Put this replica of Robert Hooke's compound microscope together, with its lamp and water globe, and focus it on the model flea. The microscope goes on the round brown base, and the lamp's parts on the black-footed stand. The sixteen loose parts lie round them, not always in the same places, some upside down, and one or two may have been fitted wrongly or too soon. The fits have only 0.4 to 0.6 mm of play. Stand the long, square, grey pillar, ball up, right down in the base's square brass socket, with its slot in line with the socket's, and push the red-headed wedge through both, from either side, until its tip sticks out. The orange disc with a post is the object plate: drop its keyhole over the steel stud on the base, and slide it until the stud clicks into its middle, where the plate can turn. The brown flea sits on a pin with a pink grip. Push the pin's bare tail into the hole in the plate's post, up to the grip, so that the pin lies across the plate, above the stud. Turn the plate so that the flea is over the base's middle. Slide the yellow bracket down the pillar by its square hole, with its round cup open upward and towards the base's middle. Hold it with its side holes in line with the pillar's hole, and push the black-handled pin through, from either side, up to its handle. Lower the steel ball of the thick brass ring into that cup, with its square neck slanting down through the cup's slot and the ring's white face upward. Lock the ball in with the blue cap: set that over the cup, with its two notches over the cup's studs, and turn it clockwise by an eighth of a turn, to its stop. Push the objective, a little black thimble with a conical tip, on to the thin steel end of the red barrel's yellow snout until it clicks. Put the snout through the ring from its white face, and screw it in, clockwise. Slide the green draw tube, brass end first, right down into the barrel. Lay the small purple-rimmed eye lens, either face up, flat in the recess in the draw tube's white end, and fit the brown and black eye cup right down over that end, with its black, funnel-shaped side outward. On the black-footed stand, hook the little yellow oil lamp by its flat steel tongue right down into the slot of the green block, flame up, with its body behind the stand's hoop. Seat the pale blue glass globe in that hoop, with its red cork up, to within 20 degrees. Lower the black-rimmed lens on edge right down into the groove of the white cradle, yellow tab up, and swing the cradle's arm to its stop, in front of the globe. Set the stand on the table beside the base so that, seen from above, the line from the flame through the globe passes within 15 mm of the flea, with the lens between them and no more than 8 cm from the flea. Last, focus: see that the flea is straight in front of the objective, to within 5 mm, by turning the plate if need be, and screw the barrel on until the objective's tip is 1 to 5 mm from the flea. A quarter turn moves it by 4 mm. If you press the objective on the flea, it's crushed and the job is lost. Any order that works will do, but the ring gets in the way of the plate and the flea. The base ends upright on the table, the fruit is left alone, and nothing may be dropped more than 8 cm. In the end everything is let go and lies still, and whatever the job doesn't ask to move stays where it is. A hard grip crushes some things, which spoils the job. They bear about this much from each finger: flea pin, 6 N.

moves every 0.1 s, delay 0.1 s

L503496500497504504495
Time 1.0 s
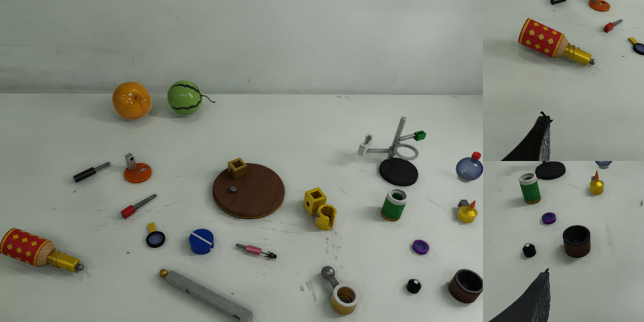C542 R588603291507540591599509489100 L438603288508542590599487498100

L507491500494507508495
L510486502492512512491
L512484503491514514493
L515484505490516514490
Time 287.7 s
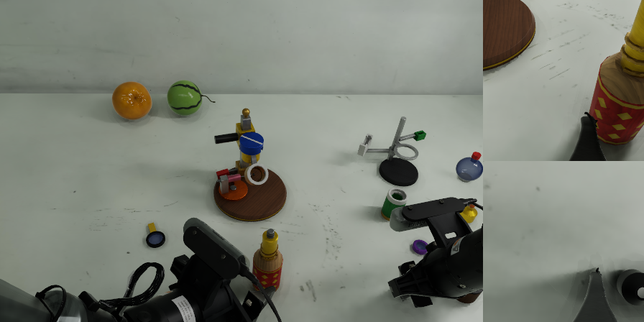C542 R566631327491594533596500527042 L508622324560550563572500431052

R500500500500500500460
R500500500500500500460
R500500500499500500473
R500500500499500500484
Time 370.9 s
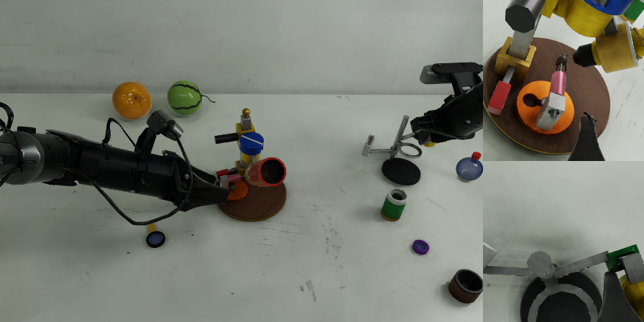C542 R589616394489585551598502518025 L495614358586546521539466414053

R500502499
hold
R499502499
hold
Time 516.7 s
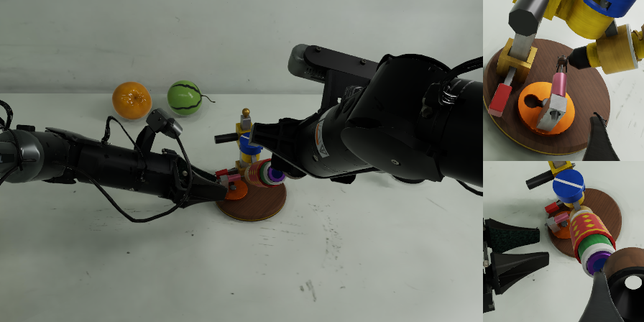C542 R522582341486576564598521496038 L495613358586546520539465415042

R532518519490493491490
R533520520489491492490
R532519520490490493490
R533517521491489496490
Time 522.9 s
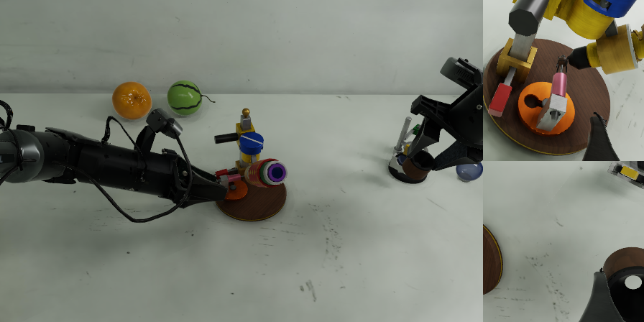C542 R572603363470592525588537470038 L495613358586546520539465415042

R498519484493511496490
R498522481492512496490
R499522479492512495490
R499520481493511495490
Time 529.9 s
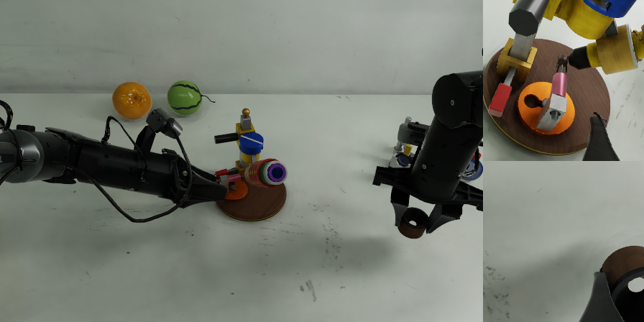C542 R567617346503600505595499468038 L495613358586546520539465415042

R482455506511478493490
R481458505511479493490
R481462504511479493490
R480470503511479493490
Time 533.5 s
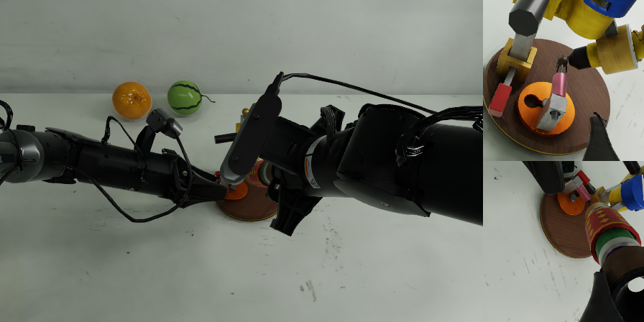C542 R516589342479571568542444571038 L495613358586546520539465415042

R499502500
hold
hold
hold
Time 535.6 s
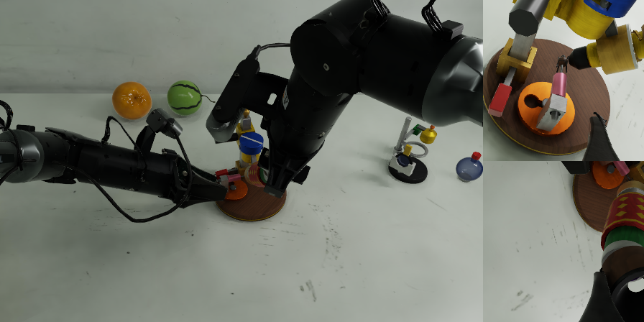C542 R516588344489592539537468587038 L495613358586546520539465415042

hold
hold
hold
hold
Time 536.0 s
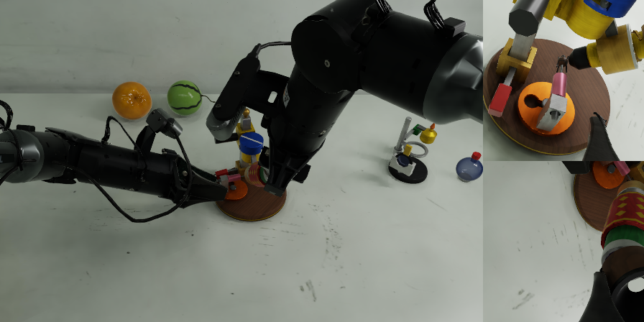C542 R516587344489592538537468587038 L495613358586546520539465415042

R500502501
R500503502501499501490
R499504503
R498505504
R498503504
R498504503
R498504501
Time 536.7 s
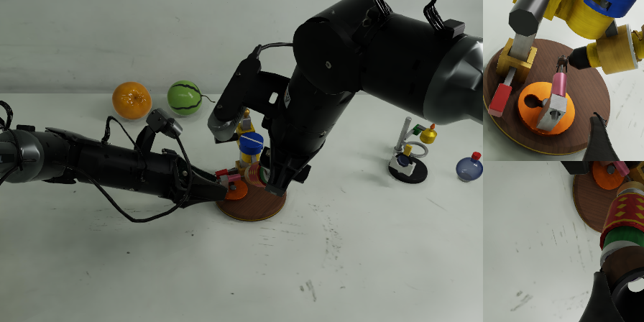C542 R516588345489592538537468587038 L495613358586546520539465415042

R498504500
R498505499
R498505498
R498503499
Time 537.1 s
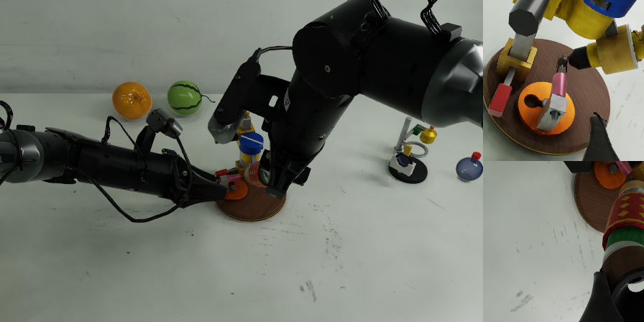C542 R516589345489592538537468587038 L495613358586546520539465415042

R498501499
R498500499
R498500499
R498500499
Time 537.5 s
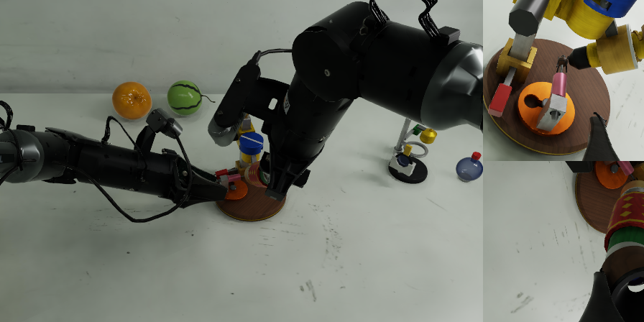C542 R516590345488592538537468587038 L495613358586546520539465415042

R498500499
hold
hold
hold
hold
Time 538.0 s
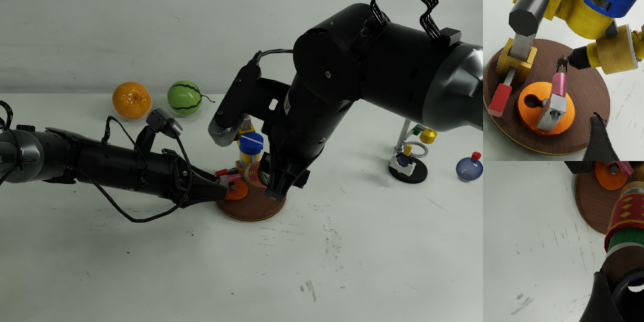C542 R516590345488591539537468587038 L495613358586546520539465415042

R500501499504500501490
R500502500508500502490
R499502500511500503490
R499502500513500503490
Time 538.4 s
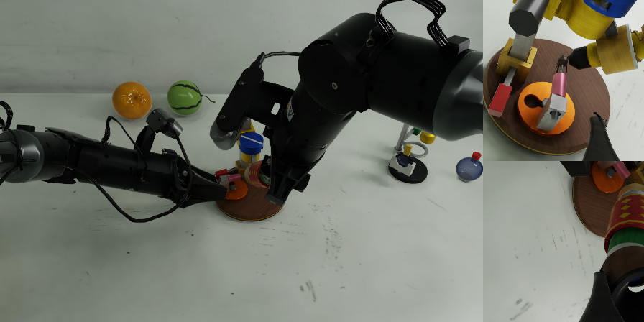C542 R516590344486589543538465585038 L495613358586546520539465415042

R500502501513500503490
R500502501513500503490
R500503501512499502490
R499503501512499502490
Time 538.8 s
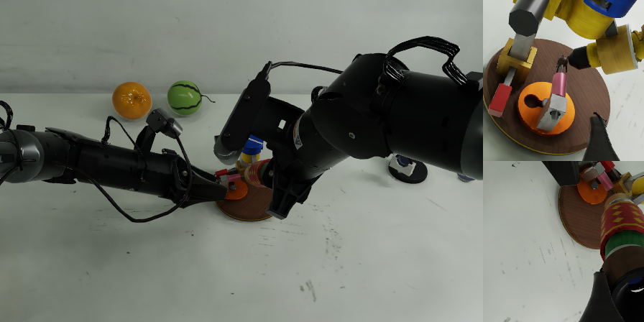C542 R516591344482582555541455580038 L495613358586546520539465415042

R499503501513500503490
R499503501514500503490
R500503502510500502490
R500502503506500501490
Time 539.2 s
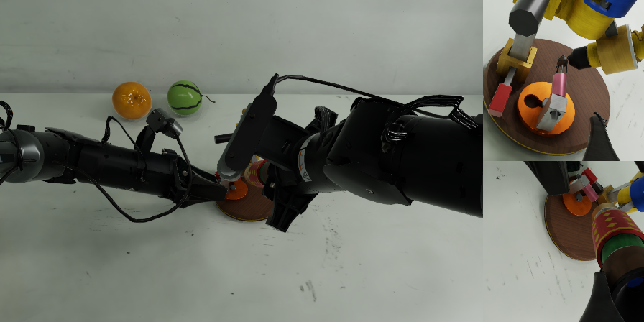C542 R516592344479572566543446573037 L495613358586546520539465415042

R501501503
hold
hold
hold
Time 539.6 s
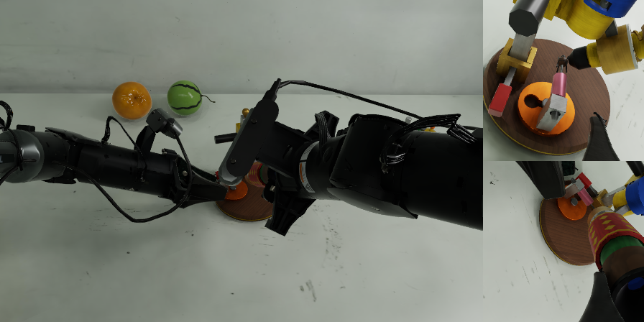C542 R516592345479570568544444571037 L495613358586546520539465415042

R500502503501498498490
R499503504502498498490
R499503504501498498490
R499503503
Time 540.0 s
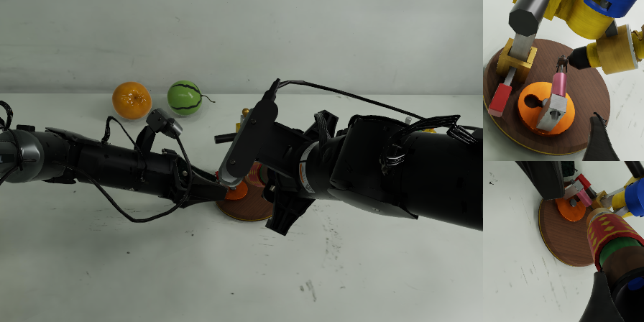C542 R516592345478569569542443571037 L495613358586546520539465415042

R499503502
R499503502
R499502502
R499502502
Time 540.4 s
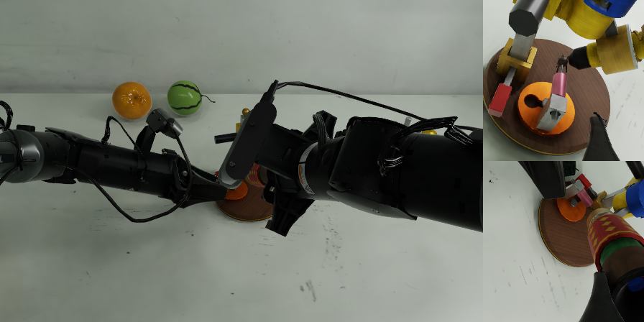C542 R515592345478569569541443571037 L495613358586546520539465415042

R500501502
hold
hold
hold
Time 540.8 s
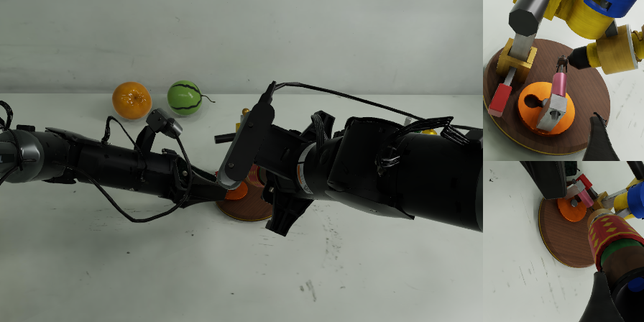C542 R515593346478569569540442571037 L495613358586546520539465415042

hold
R500500500500500500514 L495505508503502505486
R499500500500500500514 L490509516506505510486
R499500500500500500518 L483514525510507515474
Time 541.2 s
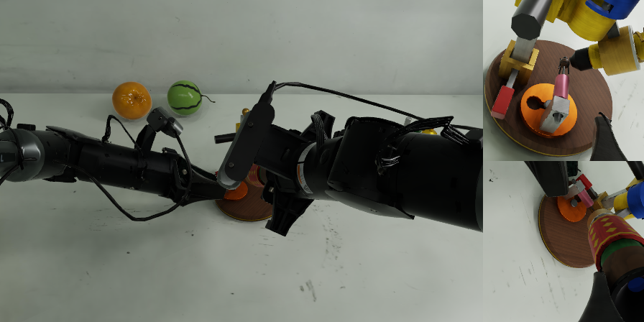C542 R515593346478570569540442571044 L494614360586547520538468413033

R499498499500500500507 L478518529511508518481
R500495497 L476520531512509519480
R501493494 L476521532512509520489
R504486486 L483520527510508517500
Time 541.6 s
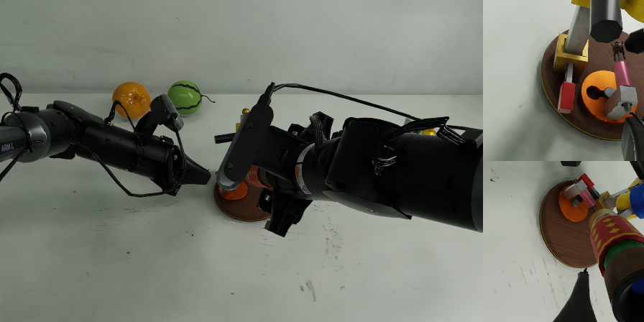C542 R515593346478570568540443571056 L488618370578560519533487407001

R507479479 L491519522508507514500
R516479480499500501500 L502517514504504509500
R523483484497500503500 L511516508501502505500
R530493497495501505496 L512510503
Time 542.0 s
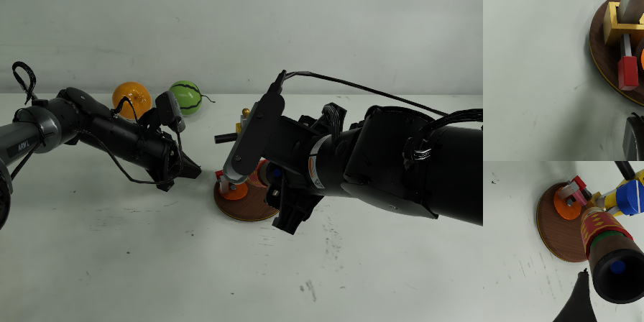C542 R518586341477569568541444571056 L485625377570569520528500404000

R537500510495502507500 L509505501
R532503515496502507500 L504502501
R530504518497501508500 L501500502
R529503519497501509500
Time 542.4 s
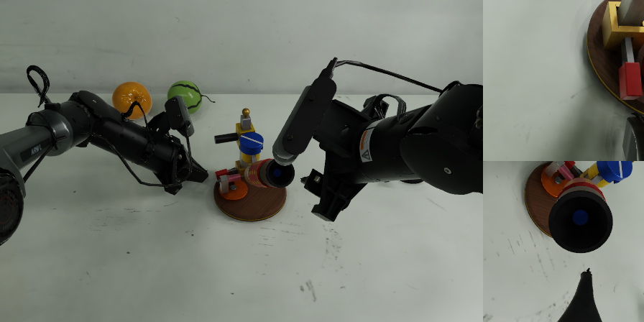C542 R529587345475572565547451573052 L487626377570569519527499404000

R529504519497501508500
R530506520497501508493
R530508522496501508493
R529506522497501508500
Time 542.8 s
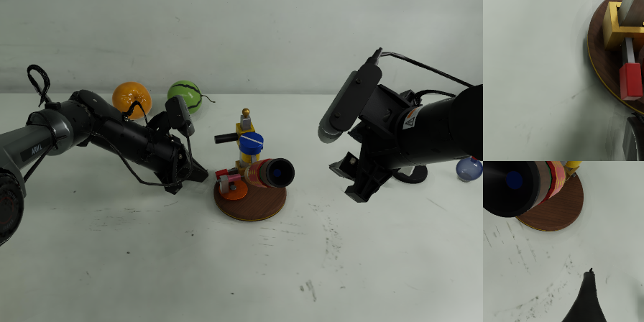C542 R540589353469572562554460574046 L487626377570569519527499404000

R529504523497501509500
R529505522496501509500
R528506521495501509500
R529506521495500510493
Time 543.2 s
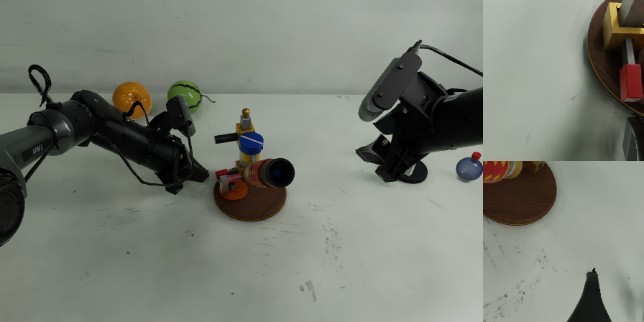C542 R550591361464571561559467573046 L487626377570569519527499404000

R529506522495500510493
R528505521496500510500
R528505521496500510495
R528505521495500510500
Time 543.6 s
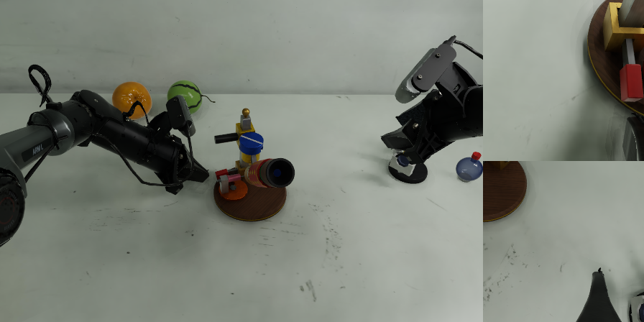C542 R561593370459569559565476572038 L487626377570569519527499404000

R527505521495499510500
R527505520495499510500
R525504519495499510500
R522503516496499509500
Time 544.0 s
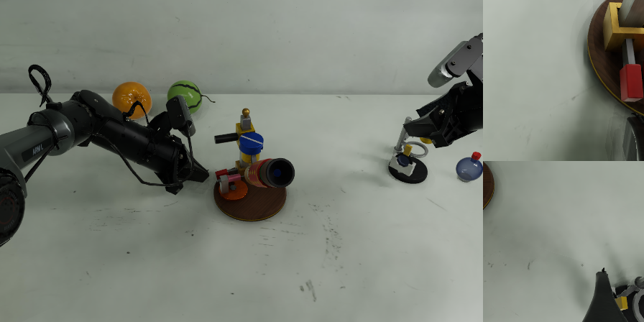C542 R572595379454567558569486571035 L487626377570569519527499404000

R517502512496499508500
R512501508497500507494
R509500506497500506494
R507500504497499505500
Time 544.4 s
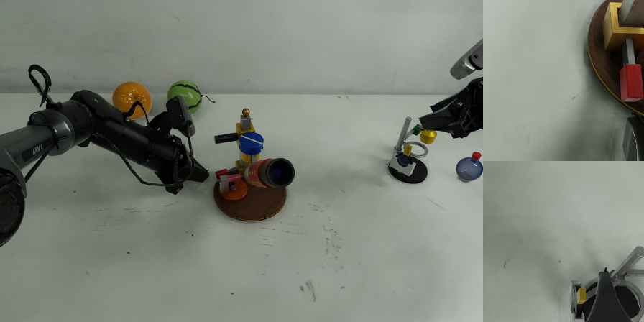C542 R580597384450566556570493571031 L487626377569569519527499404000

R505499503497499505500
R504500502498499504500
R503500501498499504500
R502500502498499504500
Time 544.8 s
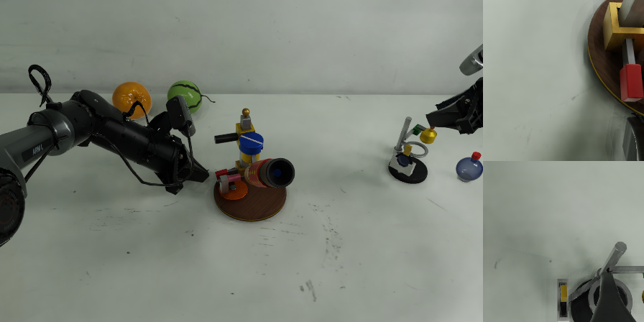C542 R584598386448565556571496571030 L487626377569569519527499404000

R502499502498499504500
R501498500498499503500
R499498498498499503500
R497498497
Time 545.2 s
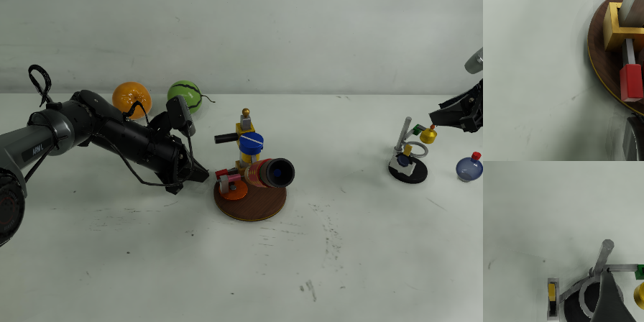C542 R585598388447564555571498570030 L487626377569569519527499404000

R496498497
R496498497
R496498497
R497498497
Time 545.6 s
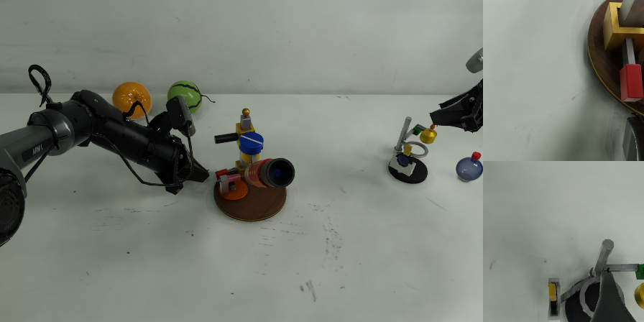C542 R585598387446564554571500571030 L487626377569569519527499404000

R497499498
R498499499
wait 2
L503501501
L506501502
